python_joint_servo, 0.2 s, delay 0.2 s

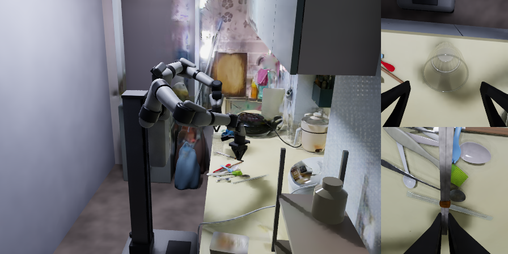R joints -68 51 -72 -106 -18 -4 -73, 470 -120 112, 2 0 -100, 63 78 1, 8. L joints -78 76 -78 -123 -27 -45 -64, 341 182 166, 0 -1 -100, -7 100 -1, 89. Torso joints 609. Base. Camera 377 -1773 882, -9 93 -34, 100 10 0
right.servo_j([-1.179, 0.887, -1.248, -1.851, -0.317, -0.070, -1.281])
right.gripper.move(0.008)
left.servo_j([-1.362, 1.331, -1.361, -2.145, -0.466, -0.790, -1.119])
left.gripper.move(0.089)
torso.move(0.609)
base.move(0.000, 0.000, 0.000)

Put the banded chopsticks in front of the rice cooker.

right.servo_j([-1.146, 0.878, -1.189, -1.663, -0.381, -0.407, -1.297])
right.gripper.move(0.000)
left.servo_j([-1.369, 1.332, -1.391, -2.180, -0.392, -0.592, -1.170])
left.gripper.move(0.085)
